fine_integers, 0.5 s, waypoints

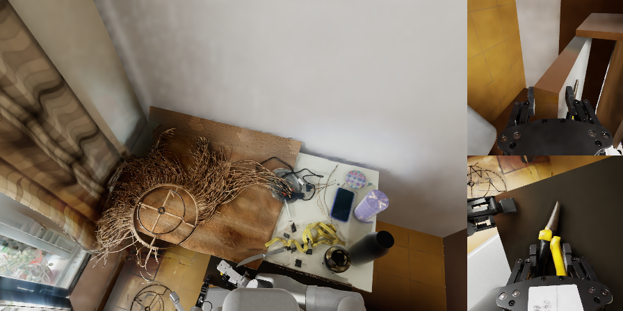R 236 91 -116, 34 50 -80, 83 -56 0, 33. L 215 181 -146, 87 -26 -41, 40 -12 91, 39. Camera 53 44 1311, 49 1 -87, 0 -100 -1
23642,9120,-11647,-24038,-12847,-8083,3315,21543,18149,-14559,16802,12510,8100,3884

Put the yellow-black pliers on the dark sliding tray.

23480,9334,-11744,-24022,-12864,-8077,4800,21567,18140,-14560,16793,12526,8099,0
